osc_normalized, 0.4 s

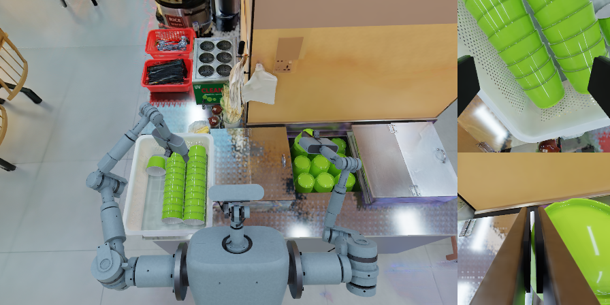R 645 -355 261, 81 24 -54, 10 -96 -28, 2. L 534 267 269, -1 -10 -100, 49 87 -9, 88. Camera -92 5 1427, 48 2 -88, -1 -100 -2

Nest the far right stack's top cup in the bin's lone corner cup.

[-0.228, 0.645, 0.115, 0.209, 0.072, 0.101, 1.00, -0.139, -0.491, 0.210, -0.137, -0.229, -0.375, -1.00]
